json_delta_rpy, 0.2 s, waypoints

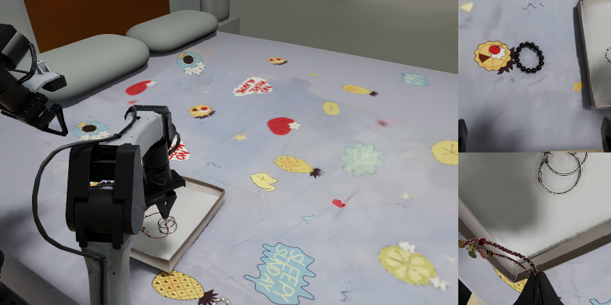R 318 -39 384, -5 -6 -100, 91 -41 -2, 2. L 273 245 559, 46 -1 -89, -1 -100 1, 98. Camera -119 -486 976, 70 43 -57, 52 -85 0

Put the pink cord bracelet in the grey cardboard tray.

{"right": {"position": {"x": 0.4, "y": 1.9, "z": -30.9}, "rotation": {"roll": 0.3, "pitch": -0.8, "yaw": 3.4}, "grip": 0.00}, "left": {"position": {"x": 0.0, "y": 0.0, "z": 0.1}}}
